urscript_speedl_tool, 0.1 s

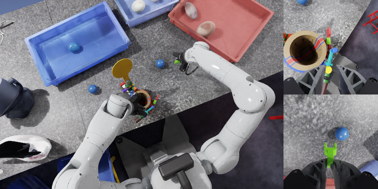R 232 1024 480, -16 93 33, -92 -26 28, 9. L 6 975 173, 45 87 17, 79 -30 -54, 17. Camera 1257, 0 97 24, 100 0 0

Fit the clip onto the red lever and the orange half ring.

speedl(in_tool([0.006, 0.008, -0.004, -0.01, 0.01, -0.06]), a=5) # right
rq_move(255) # right
speedl(in_tool([0.000, 0.000, 0.000, 0.00, 0.00, 0.00]), a=5) # left
rq_move(197) # left
